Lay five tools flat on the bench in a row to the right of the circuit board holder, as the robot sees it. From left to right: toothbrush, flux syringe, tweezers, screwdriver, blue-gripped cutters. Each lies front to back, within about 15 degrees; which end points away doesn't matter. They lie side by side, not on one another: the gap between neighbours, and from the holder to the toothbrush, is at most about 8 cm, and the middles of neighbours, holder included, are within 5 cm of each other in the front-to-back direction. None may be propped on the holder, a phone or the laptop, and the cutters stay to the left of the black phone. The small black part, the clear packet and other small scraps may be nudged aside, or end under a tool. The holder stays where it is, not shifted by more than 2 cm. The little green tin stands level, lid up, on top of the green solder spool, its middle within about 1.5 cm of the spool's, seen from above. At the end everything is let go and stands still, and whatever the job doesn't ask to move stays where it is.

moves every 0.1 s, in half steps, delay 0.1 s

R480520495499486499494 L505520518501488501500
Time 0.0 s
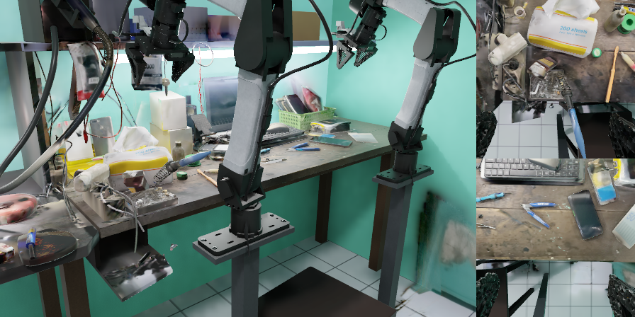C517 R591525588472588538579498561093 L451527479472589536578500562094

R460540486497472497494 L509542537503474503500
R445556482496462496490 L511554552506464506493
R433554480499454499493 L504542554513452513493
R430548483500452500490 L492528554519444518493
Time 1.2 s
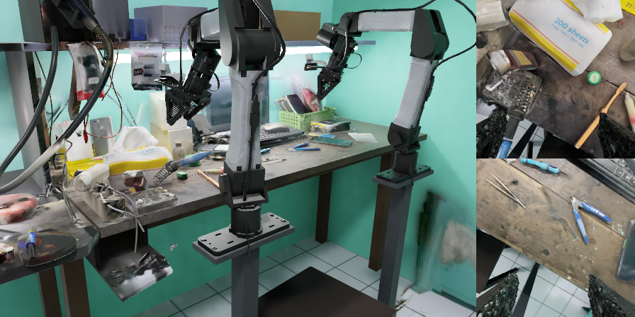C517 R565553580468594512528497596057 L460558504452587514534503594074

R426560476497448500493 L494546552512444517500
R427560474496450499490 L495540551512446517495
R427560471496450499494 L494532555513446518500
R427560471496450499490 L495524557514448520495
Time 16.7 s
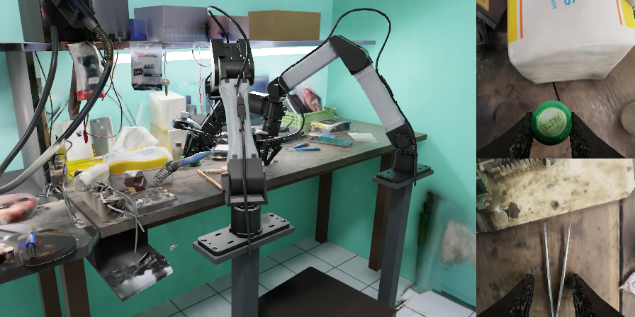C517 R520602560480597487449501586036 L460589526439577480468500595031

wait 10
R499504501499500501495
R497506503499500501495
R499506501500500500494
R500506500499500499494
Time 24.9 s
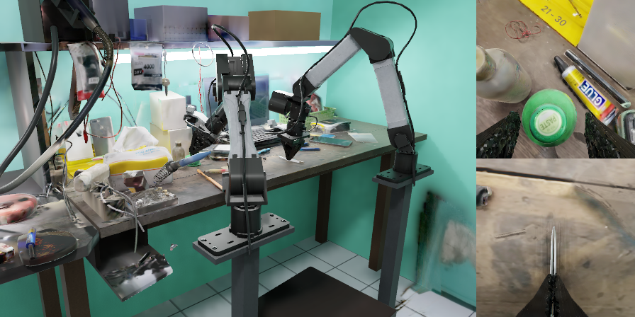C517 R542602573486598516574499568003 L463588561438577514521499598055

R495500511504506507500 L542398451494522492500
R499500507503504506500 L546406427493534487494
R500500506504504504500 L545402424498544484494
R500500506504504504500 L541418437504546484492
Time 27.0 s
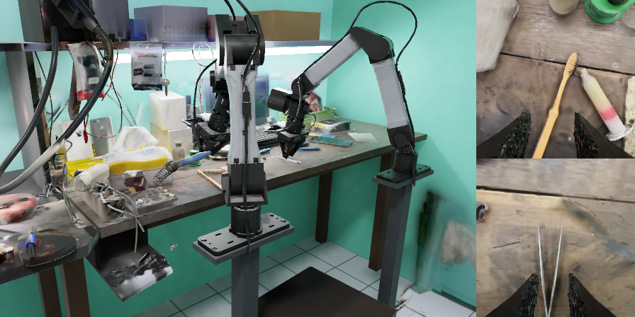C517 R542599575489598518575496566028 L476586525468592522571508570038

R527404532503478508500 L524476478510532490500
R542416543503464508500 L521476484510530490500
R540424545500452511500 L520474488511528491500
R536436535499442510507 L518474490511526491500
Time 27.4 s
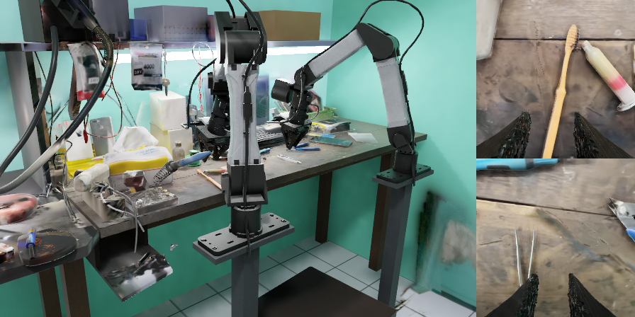C517 R548592584488598519569494572028 L478587519475594524580506560038

R532442528497436511507 L518474490510524493500
R532446525497434511507 L517474494510520493500
R530444526497432514500 L515474496511518494500
R527444526499432516500 L513474501511514494500
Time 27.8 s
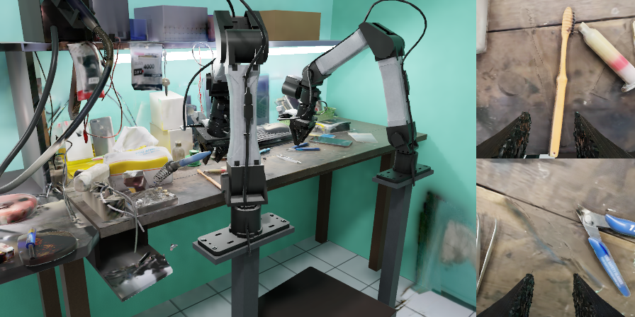C517 R555592591486598512549496587038 L480588516480595524585505552038

R525442529499432516500 L510472504513510496500
R516442529500434517500 L507468510514506497500
R509446525500440517500 L507468510514504497500
R507458515497446514500 L504468510513502498500
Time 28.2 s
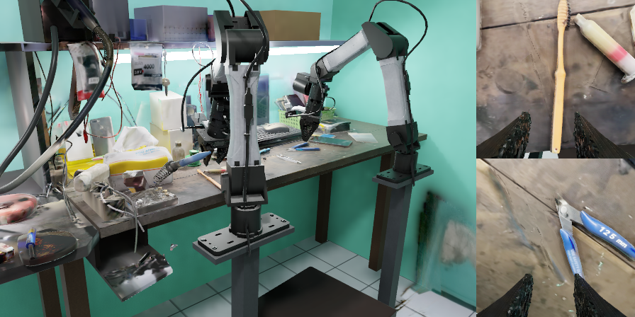C517 R562589599481598508525497597038 L480588515482595525587504549038

R501468499496460510500 L504470510513502498500
R499468496496466510500 L503474508510502498500
R497464497496470510500 L503484506507500498500
R497462503496474513500 L503496503
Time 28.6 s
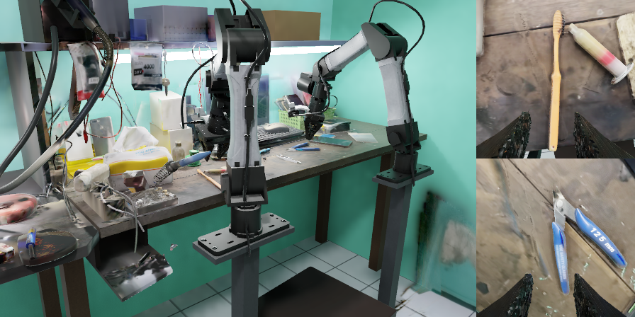C517 R564590600480598504509498600038 L481584516482594530587501549038

R500462506496476513500
R501462501496476513500
R500462500496476510500
R497462497496480510500
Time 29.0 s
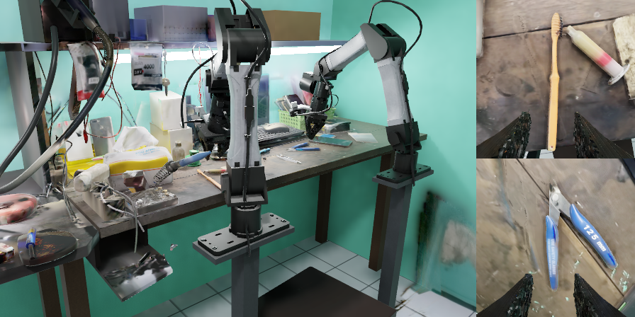C517 R566590603480598501500499600038 L481584517483594530587501548038

R493464493496484510500
R491464489496490513500
R490464487496492513500
R489464489496494513500
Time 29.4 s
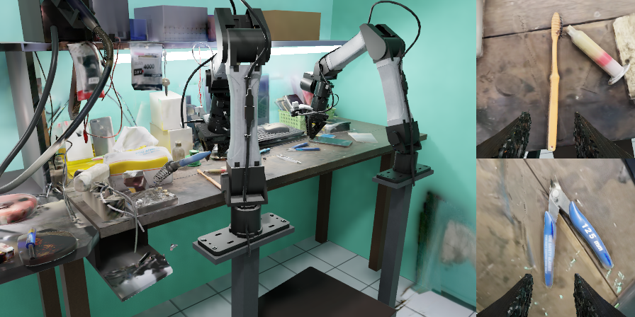C517 R567590604480598500496499600038 L481584517483594530587501548038

R489464489497496511500
R490466490499496510500
R491470494500498508500
R494474497502498507500
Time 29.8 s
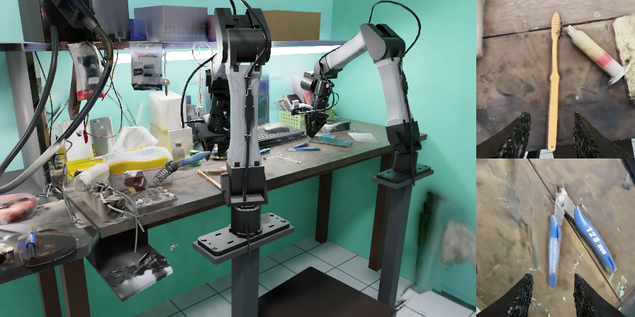C517 R566588602477597497494502600038 L481584517483594530587500549038

R496476501504500504500
R497480503
R500488503
hold
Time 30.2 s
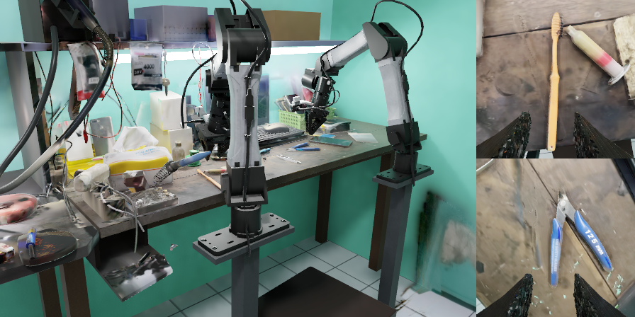C517 R565585602475597498494500600038 L481584517483594530587500549038

hold
R501504501
R501504501
R501504501
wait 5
L499526501
L497550506499502499500
R501526501 L496572507
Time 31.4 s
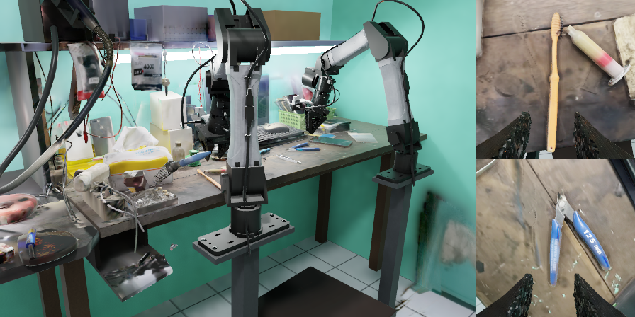C517 R565585602475597498494500600038 L481587516483594530587500549038

R501550501 L496584513
R501574501 L495578514499504499500
R503592500 L492566517
R501592504 L492544520
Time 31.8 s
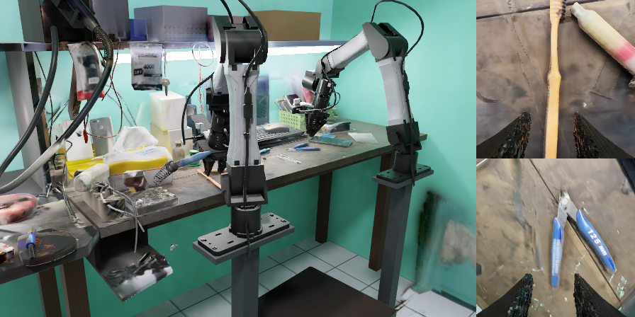C517 R566590601475597498494500600038 L481598516484594528587501549038

R500586506 L492534514
R500570506 L493526510
R500556506 L493524504
R501548501 L494522500
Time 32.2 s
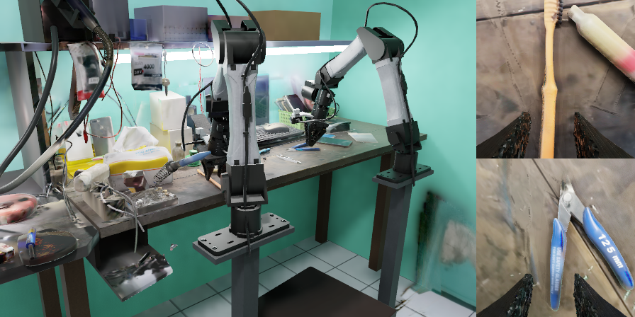C517 R565598602475597499494500600038 L481600519483593531587499549038

R501544499 L497520497
R504542496 L496520496494502497500
R506538494496502496500 L497518494494502497500
R507536493496502496500 L497518494493502499500
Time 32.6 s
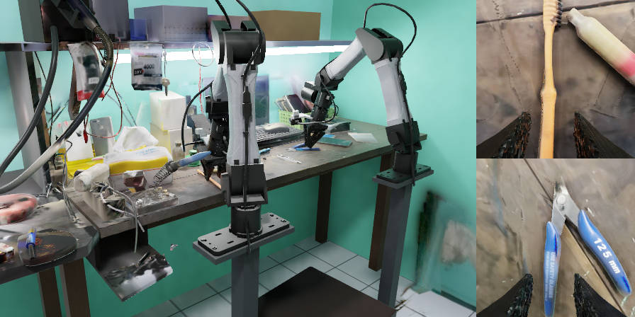C517 R565598603474597500494498600038 L480601519484594531587499549038

R508536491496502496500 L497514497
R508536491494502494469 L499506499497502500467
R507532493496502496469 L499502501500502500467
R503518497497502497484 L500504500499502499485
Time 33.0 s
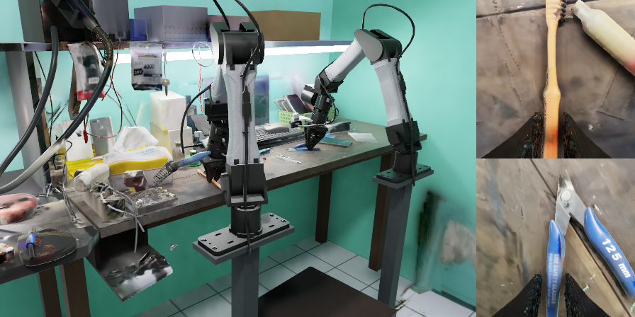C517 R565601603475597499494500600012 L480603518484594530588500548012

R504514496497502497495 L501502501499500499494
R504512496497502497495 L501502501499500499494
R504512496497502497495 L500502500499500499494
R504512496
R504512496
R504500496 L501490499
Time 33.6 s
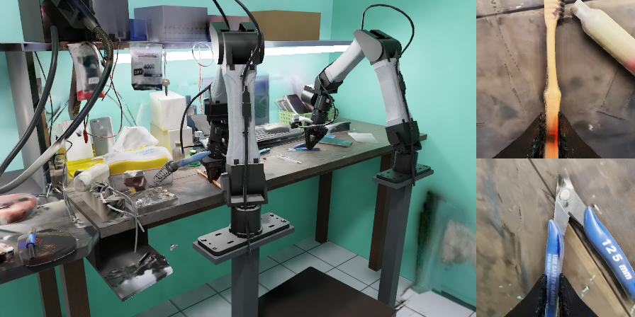C517 R565601603475597499494500600012 L480603518484594530588500548012

R506488497 L501478499
R506470497 L503460497
R503452497 L503442497
R501432499 L500426497
R501414499 L501412496
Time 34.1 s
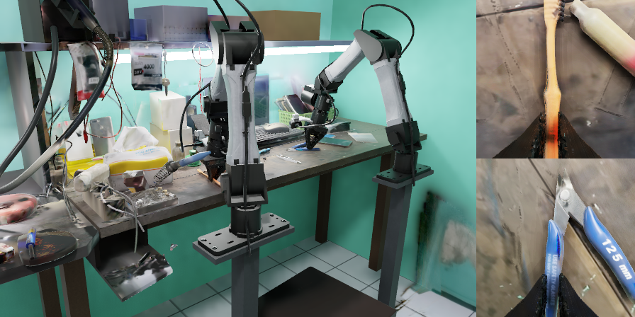C517 R566601602476597498495501600012 L480601518486595527588500547012

R497418503 L500420494
R494428503504498504490 L500436494506498503490
R496436501504498504490 L501454493
R496438504506498506490 L501462493
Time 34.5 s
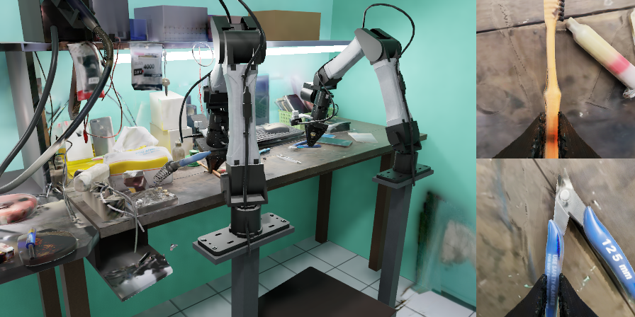C517 R566598601478598495496504600012 L480595518486595527588500547012

R493438507507498507490 L500462497
R492438509510498507490 L500460500506500503490
R492442509510498507490 L499464501507500504490
R493456504507498507490 L499472504506500503490
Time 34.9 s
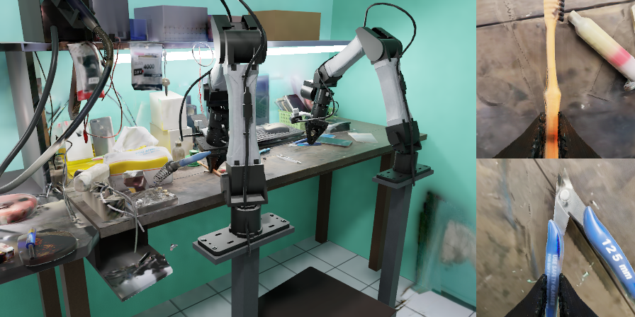C517 R566592603476597498496501600012 L480591518485595529588499547012

R497478500 L500488503
R500498497
R500506494
R499504499
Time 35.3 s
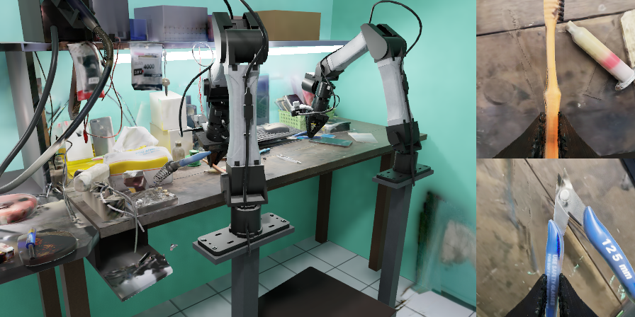C517 R566590603476597499496500600012 L480590518485594530588499547012

R497504500
R497504500
R497504500
R497504500
R497504500
R497504500
R497504500
R499504499
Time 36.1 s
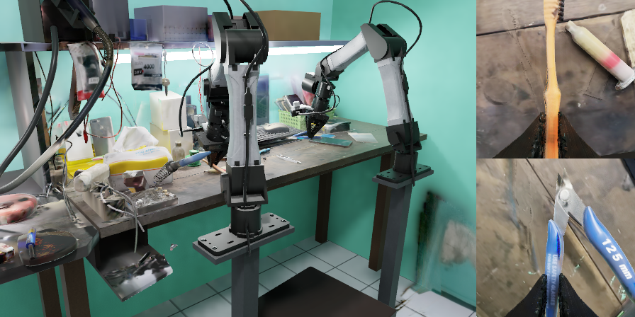C517 R566590602475597499495500600012 L480590518485594530588499547012

R500504500
R500504500
R500504500
R500502492499514499490 L524502510500496500490
R498498484499528499490 L550500518
